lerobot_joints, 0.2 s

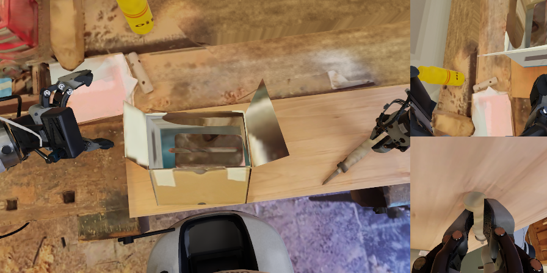R joints 64 -40 -98 -99 96 40 30, 325 -424 36, -8 15 -98, -89 -46 0, 12. L joints -49 -13 49 -113 52 -31 18, 423 170 261, 35 -84 -41, -81 -5 -59, 119. Camera 235 13 801, 20 -3 -98, -14 -99 0
{"right_j1.pos": 64.1, "right_j2.pos": -40.0, "right_j3.pos": -97.6, "right_j4.pos": -98.9, "right_j5.pos": 96.5, "right_j6.pos": 40.1, "right_j7.pos": 29.8, "right_grip.pos": 10, "left_j1.pos": -49.5, "left_j2.pos": -12.5, "left_j3.pos": 48.9, "left_j4.pos": -113.3, "left_j5.pos": 52.2, "left_j6.pos": -31.0, "left_j7.pos": 18.2, "left_grip.pos": 99}

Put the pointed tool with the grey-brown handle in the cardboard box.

{"right_j1.pos": 64.1, "right_j2.pos": -40.0, "right_j3.pos": -97.5, "right_j4.pos": -98.9, "right_j5.pos": 96.5, "right_j6.pos": 40.1, "right_j7.pos": 29.8, "right_grip.pos": 0, "left_j1.pos": -49.5, "left_j2.pos": -12.5, "left_j3.pos": 48.9, "left_j4.pos": -113.3, "left_j5.pos": 52.2, "left_j6.pos": -31.0, "left_j7.pos": 18.2, "left_grip.pos": 100}
